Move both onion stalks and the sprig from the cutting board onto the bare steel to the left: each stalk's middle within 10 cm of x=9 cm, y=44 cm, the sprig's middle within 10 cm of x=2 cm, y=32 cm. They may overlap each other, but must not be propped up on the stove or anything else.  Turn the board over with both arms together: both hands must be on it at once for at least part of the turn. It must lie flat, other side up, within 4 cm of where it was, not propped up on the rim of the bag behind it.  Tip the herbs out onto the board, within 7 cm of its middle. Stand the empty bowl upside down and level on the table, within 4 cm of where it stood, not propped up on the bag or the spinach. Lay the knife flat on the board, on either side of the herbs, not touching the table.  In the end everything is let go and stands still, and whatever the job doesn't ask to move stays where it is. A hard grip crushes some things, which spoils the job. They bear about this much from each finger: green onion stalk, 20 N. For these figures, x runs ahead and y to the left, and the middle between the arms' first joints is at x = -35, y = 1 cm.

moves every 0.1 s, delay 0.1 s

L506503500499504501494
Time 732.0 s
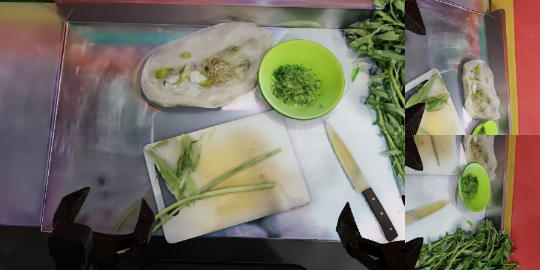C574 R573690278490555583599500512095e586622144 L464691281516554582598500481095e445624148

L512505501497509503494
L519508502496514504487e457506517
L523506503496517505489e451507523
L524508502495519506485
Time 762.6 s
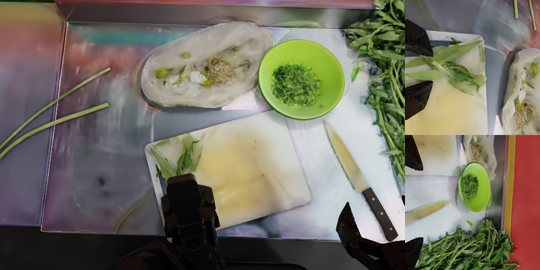C574 R573690278490555583599500512095e586622144 L491721283488580559598499520040e440650186

L500502498
L500502498
L500502498
L500502498
L500502498
L500502498
L500502498
L500502498
L500502498
L500502498
L500502498
L500502498
L500502498
L500502498
L496493496499501500490
L492484494
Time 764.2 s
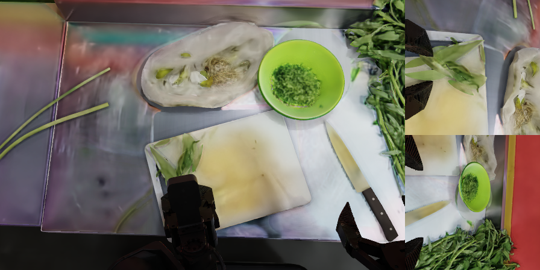C574 R573690278490555583599500512095e588622144 L492721281489580559598500519039e437649186

R496500500499497499500e525498506 L480476500501503500490
R492501501499495498500e535498510 L472476504501505500490
R488500502499492498500 L465476506501506501490
R492500501499495499500 L477483505502504500490
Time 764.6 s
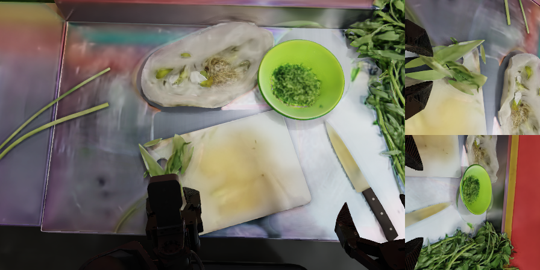C574 R571690278487556581599499517095e595622146 L483713281493581558599500512039e428645185

R490499502500494498500 L475488505502504501490
R485500501499491497500e523502513 L470490503501505500490
R483500502498489497500e526504517 L461487506501506501490
R489499502499492498500 L475491504501504501490
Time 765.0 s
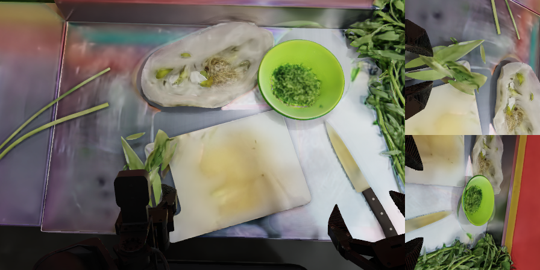C574 R567691278480559578596496528095e601623150 L472709282499581559600499504039e416638186

R489498503500493498500 L475499504501504501490e483484497
R485500502498491497500 L471507503501506500490e480479496
R483499503498489497500 L459510504501506502490
R489497504500493498500 L474506502501503502490
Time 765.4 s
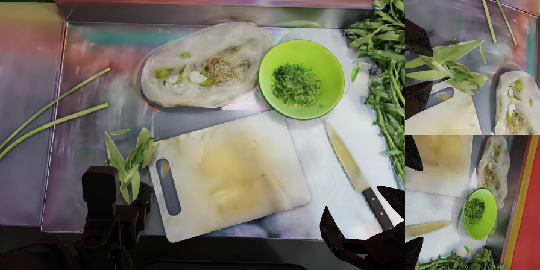C574 R561691279473562574592494539095e607625155 L461711283504580560600499495039e407630186

R490499503500493498494 L475507502501503501490
R485501501499490497494 L472511503500506500490
R483500502499489496495 L461513504500506502490
R489498503500493498500 L475507504501503501490
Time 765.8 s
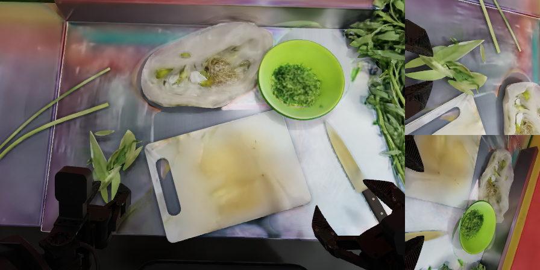C574 R556692279467564569586491550090e612627161 L451716284508580559599499488039e401623187

R487498503499491498500 L477510503501503501490
R482501501498488496500 L474515503501505500490
R484498503499490497500 L474513503501504501490
R481499503499488496500 L487507503
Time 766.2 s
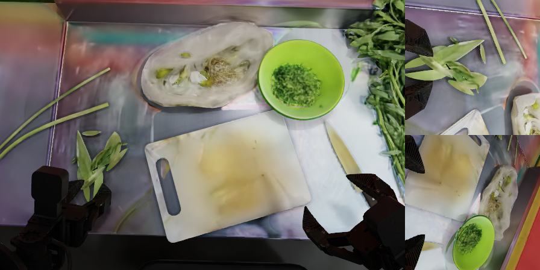C574 R550692280460568561577490563089e618631172 L441722285511580559598499482039e398619188

R476502501498485495500 L497504503
R473500503499483495495 L500501504501500500521
R474501503499483495495 L501500502500500500521
R475503502498483494494 L501500501500500500517
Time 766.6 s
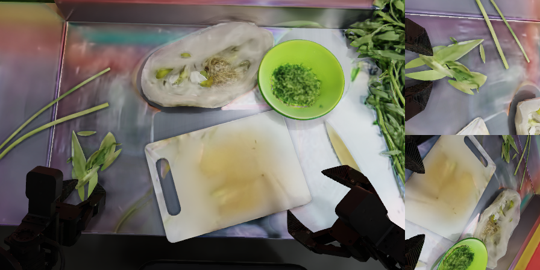C574 R541694279453573549562489577086e621634185 L441723285511580559598500482052e398618188

R474503502498484494500 L501498503501500500507
R473502503499484495500 L500485498
R472503501499483495500 L499472493
R475505500499485495500 L500464495500499495500
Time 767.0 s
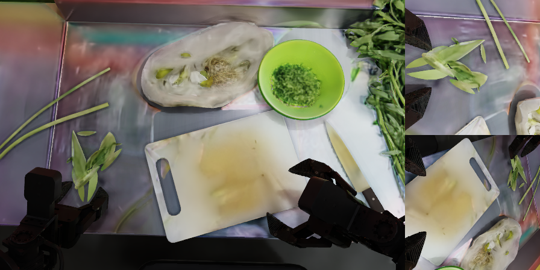C574 R530697278448579533542489590083e622637203 L440718283511580559598499482058e397615187

R477505500499486496500 L501462497499498490500e493474486
R481503500499489497500 L499467501501498492500e498482485
R479505498499489496494 L499474505500497489492
R472508494498486495494 L503475508499497484492
